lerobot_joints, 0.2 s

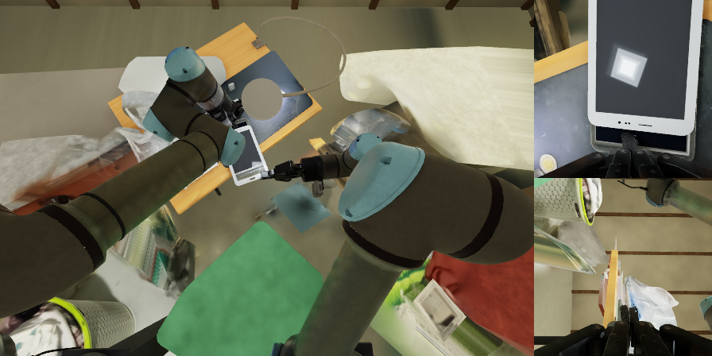R joints 68 -38 94 -58 -29 -88, 534 -123 19, -12 99 -1, 0 1 100, 3. L joints 58 -45 80 -138 -99 -52, 707 -24 27, 9 -24 -97, -34 90 -26, 0. Camera 278 -112 779, 31 -2 -95, -2 -100 2
{"right_j1.pos": 67.9, "right_j2.pos": -37.9, "right_j3.pos": 93.8, "right_j4.pos": -57.7, "right_j5.pos": -28.7, "right_j6.pos": -88.0, "right_grip.pos": 4, "left_j1.pos": 58.3, "left_j2.pos": -45.2, "left_j3.pos": 79.7, "left_j4.pos": -137.5, "left_j5.pos": -99.3, "left_j6.pos": -52.4, "left_grip.pos": 0}

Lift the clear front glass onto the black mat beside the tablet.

{"right_j1.pos": 67.9, "right_j2.pos": -38.7, "right_j3.pos": 93.9, "right_j4.pos": -57.1, "right_j5.pos": -28.7, "right_j6.pos": -88.0, "right_grip.pos": 0, "left_j1.pos": 58.3, "left_j2.pos": -45.2, "left_j3.pos": 79.7, "left_j4.pos": -137.5, "left_j5.pos": -99.3, "left_j6.pos": -52.4, "left_grip.pos": 0}
